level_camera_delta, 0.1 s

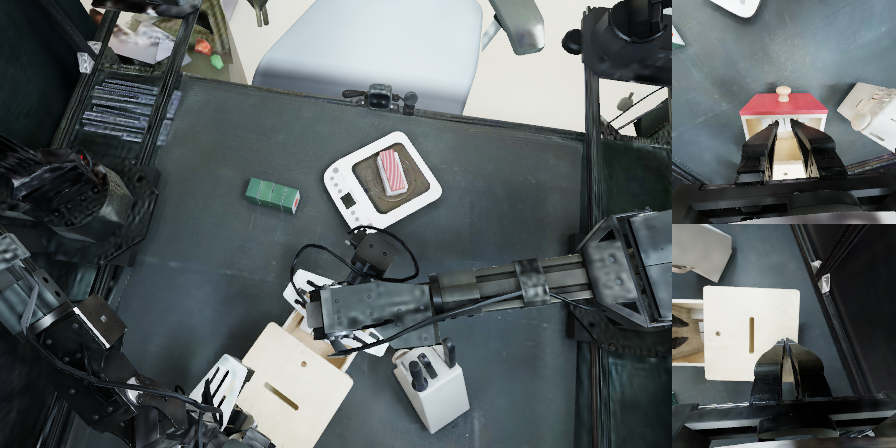R -116 624 -97, 42 87 -24, -51 0 -86, 0. L 2 658 53, 3 100 7, 86 1 -52, 15. Camera 745, 0 96 30, 100 0 0

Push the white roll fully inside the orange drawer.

R496509502503500503500 L496491516499501504501
